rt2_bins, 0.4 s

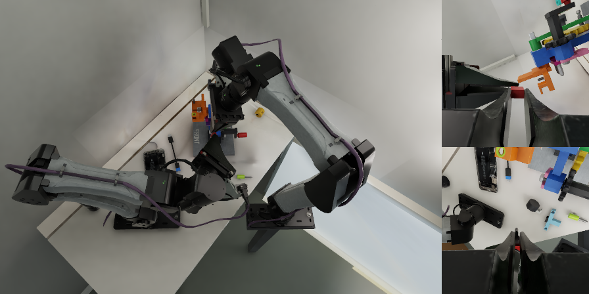R 189 -3 233, 18 45 -87, 23 -88 -41, 6. L 151 -5 220, 85 -47 -24, -3 42 -91, 15. Camera -192 -8 837, 47 -2 -88, -2 -100 1

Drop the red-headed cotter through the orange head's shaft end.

0 128 128 129 130 129 128 205 128 128 128 128 128 128 249
